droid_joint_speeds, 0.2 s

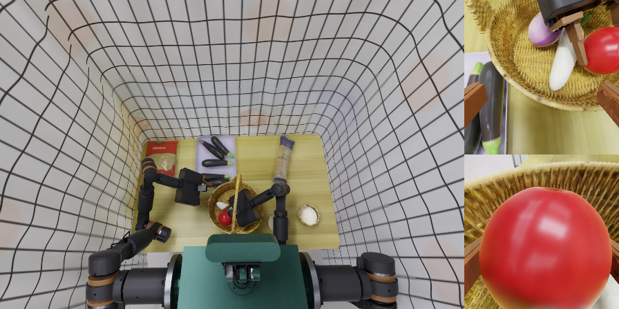R joints 123 -120 -86 -88 28 120 -89, 239 50 71, -30 75 -59, 93 37 1, 67. L joints -121 -95 112 -119 130 -113 -140, 338 132 137, -6 -70 -71, -100 8 1, 72. Camera 68 19 1155, 41 0 -91, -1 -100 -1

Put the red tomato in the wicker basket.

[-0.04, 0.04, -0.01, 0.05, 0.02, -0.07, -0.07, 0.00, 0.00, 0.00, 0.00, 0.00, 0.00, 0.00, 0.00, 0.00]
